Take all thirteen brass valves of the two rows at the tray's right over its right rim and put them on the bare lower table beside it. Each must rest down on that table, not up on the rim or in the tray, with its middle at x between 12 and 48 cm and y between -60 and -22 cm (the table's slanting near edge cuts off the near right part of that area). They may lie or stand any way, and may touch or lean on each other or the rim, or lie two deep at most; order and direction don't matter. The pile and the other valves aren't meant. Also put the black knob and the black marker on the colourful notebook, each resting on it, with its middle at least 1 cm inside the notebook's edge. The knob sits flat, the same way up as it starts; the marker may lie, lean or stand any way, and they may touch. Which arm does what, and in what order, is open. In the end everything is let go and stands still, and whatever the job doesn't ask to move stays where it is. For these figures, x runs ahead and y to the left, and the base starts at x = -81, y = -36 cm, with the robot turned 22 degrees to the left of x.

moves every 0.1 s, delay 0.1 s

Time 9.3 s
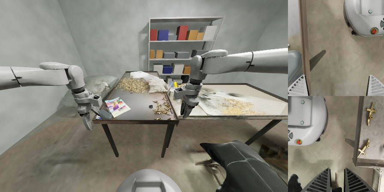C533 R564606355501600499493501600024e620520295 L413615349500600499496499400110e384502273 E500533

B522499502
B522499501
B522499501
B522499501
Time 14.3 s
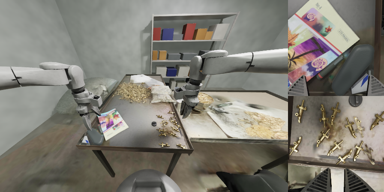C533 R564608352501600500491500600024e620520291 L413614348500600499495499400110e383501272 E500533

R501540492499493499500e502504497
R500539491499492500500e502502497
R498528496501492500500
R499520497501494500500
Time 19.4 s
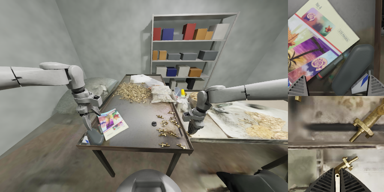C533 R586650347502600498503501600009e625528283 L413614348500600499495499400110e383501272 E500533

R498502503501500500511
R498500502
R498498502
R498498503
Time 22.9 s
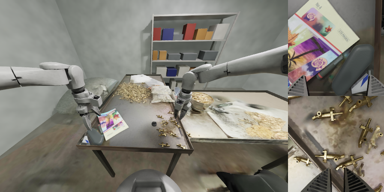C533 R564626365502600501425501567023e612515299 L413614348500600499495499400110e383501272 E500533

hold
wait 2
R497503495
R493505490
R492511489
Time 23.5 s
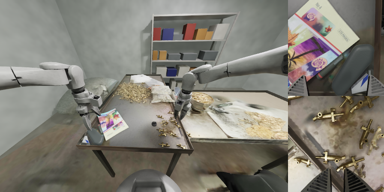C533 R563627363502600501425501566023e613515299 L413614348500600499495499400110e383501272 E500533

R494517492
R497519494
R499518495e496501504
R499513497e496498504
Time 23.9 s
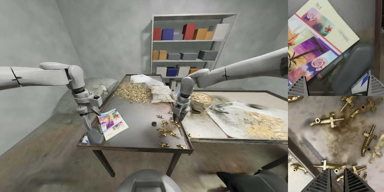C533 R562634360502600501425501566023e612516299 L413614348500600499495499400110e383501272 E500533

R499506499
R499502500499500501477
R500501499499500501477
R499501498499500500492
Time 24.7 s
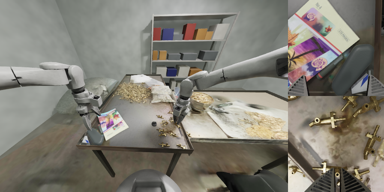C533 R561634361501600501425500566009e612515299 L413614348500600499495499400110e383501272 E500533

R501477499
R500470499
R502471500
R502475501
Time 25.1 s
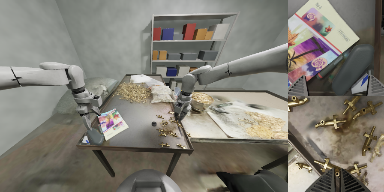C533 R563625360502600500425501567000e613511297 L413614348500600499495499400110e383501272 E500533

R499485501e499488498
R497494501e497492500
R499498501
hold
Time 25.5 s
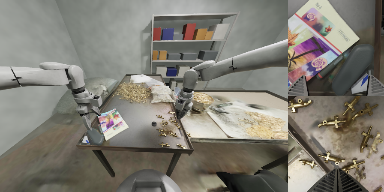C533 R563622360502600501425501566000e613509296 L413614348500600499495499400110e383501272 E500533

hold
R498504498499500501524
R497509496499500501524
R497518495499500500517
R498525495
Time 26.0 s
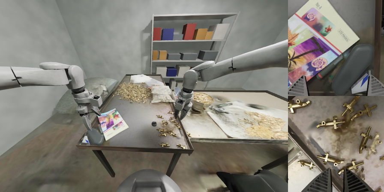C533 R562624360500600501425500566023e613510297 L413614348500600499495499400110e383501272 E500533

R500525495
R501523496
R501518497
R502515498
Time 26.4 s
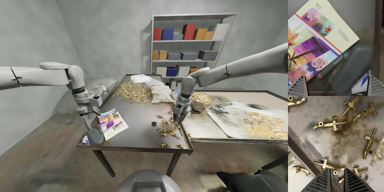C533 R561632359501600500425500566023e612512299 L413614348500600499495499400110e383501272 E500533

R502511499
R502508499
R502505499500500500477
R502503499500500500477
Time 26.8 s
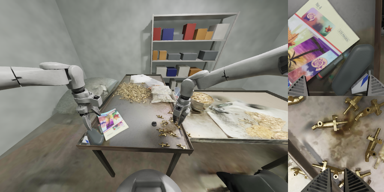C533 R561635359501600500425500566008e612513299 L413614348500600499495499400110e383501272 E500533

R502502498500500500493
R502502498500500499493
R502502498500500499493e498497501
R502496498
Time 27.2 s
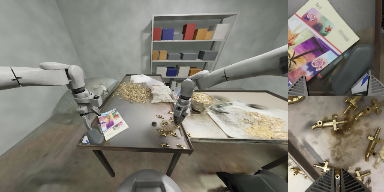C533 R561635359501600501425500566008e612513299 L413614348500600499495499400110e383501272 E500533

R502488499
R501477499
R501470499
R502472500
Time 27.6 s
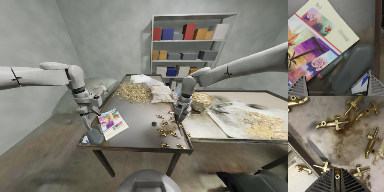C533 R563627359502600500425501566008e612510297 L413614348500600499495499400110e383501272 E500533

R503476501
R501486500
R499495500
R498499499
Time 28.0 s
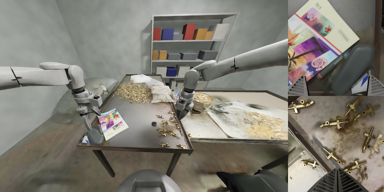C533 R564622359502600501425501566000e614507295 L413614348500600499495499400110e383501272 E500533

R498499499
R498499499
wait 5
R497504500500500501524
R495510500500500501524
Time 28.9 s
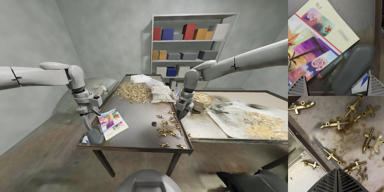C533 R563622359501600500425501566007e613508296 L413614348500600499495499400110e383501272 E500533

R495519499500500500517
R497524500
R499523500
R501521500
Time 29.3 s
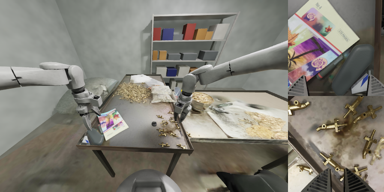C533 R561629358501600500425500566023e612510298 L413614348500600499495499400110e383501272 E500533

R502518501
R503515501
R504511501
R504508501
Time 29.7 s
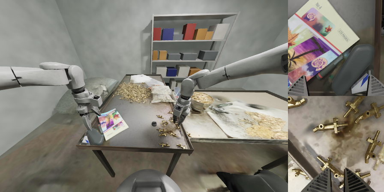C533 R561634358500600500425500566023e612512299 L413614348500600499495499400110e383501272 E500533

R504505501500501499477
R504503501500501499477
R504503501500500500492
R503503501500500500492
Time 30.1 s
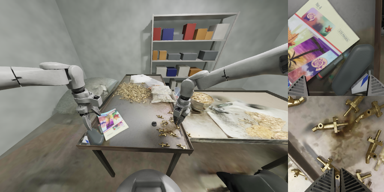C533 R561635358501600500425500566009e612513299 L413614348500600499495499400110e383501272 E500533

R503503500500500500492
R503503500
R503503500
R503503501
R503503501
R503503500
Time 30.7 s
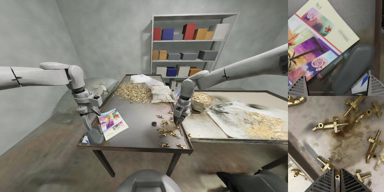C533 R561635358500600500425500566009e612513299 L413614348500600499495499400110e383501272 E500533

R503502500
R503502500
R503503500
R503503500
R503502500
R503502500
R503503500
R503503500
R504496500
R505490500500501499492
R505479500
R504471500
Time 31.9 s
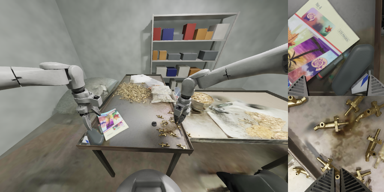C533 R562631358501600500425501566009e612511298 L413614348500600499495499400110e383501272 E500533

R505472501
R505477502
R503487501
R501495501
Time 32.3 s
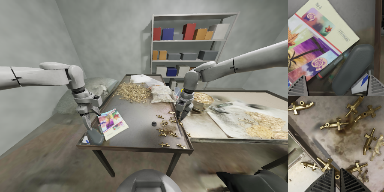C533 R564622359501600500425501567009e614508296 L413614348500600499495499400110e383501272 E500533

hold
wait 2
R510497502
R519494505
R534499510
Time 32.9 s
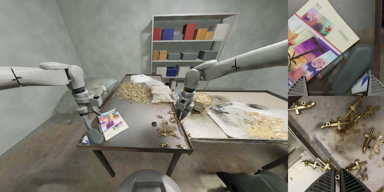C533 R566620360500600500425500566009e615508294 L413614348500600499495499400110e383501272 E500533

R544506511
R543523510e504510498
R540539507e502516503
R529549504
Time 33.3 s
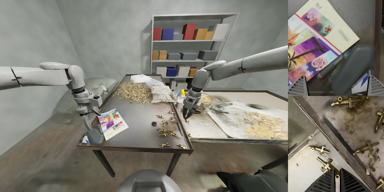C533 R581627365500600501425499566009e616512293 L413614348500600499495499400110e383501272 E500533

R521556500
R514551496
R509542495
R505530496
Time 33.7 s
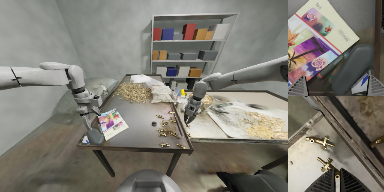C533 R586644366500600501426500567009e615520296 L413614348500600499495499400110e383501272 E500533

R504522496
R503514498500500499514
R502509500500500499512
R502505500500500499511
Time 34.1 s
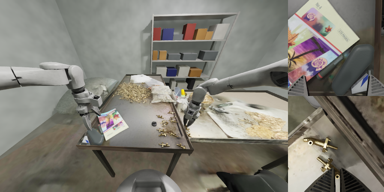C533 R587650365501600500425501567018e615523297 L413614348500600499495499400110e383501272 E500533

R502503500e502505498
R501502500e502505498
R501502499
hold
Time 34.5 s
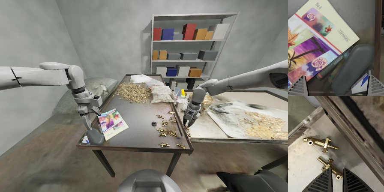C533 R587651365501600500426501567019e615524297 L413614348500600499495499400110e383501272 E500533

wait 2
R500490501
R499478501
R494461504501506500505
R490451504501512501505
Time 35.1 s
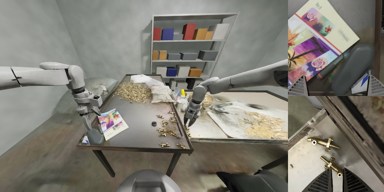C533 R587643364502600499427502569021e616520296 L413614348500600499495499400110e383501272 E500533

R478449508501520500500
R466450510502526500500
R462470510502528500500
R463488509501528499500
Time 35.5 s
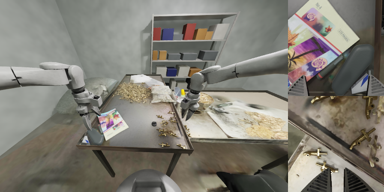C533 R575626367500600500455501589023e614513296 L413614348500600499495499400110e383501272 E500533

R474500505500521499500
R483506501500515499500
R493505500500507499500
R497503500
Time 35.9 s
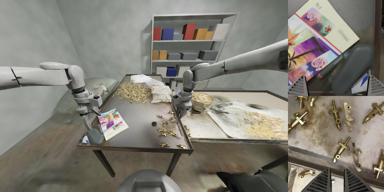C533 R567626369502600500477501597023e610512301 L413614348500600499495499400110e383501272 E500533

hold
hold
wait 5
R494502499
R487504498
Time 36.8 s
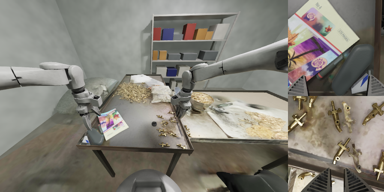C533 R566627369502600500477500597023e609512302 L413614348500600499495499400110e383501272 E500533

R486511496
R488518496
R493519496
R497517496
